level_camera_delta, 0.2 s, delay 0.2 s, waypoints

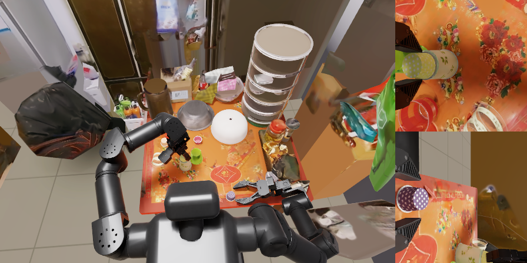R 176 1190 424, -94 35 -6, -6 0 100, 61. L -93 1109 614, 15 97 17, -69 -2 72, 44. Camera 1224, -2 82 57, 100 2 0

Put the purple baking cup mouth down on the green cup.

R478506498500500500491 L500505500500499500498
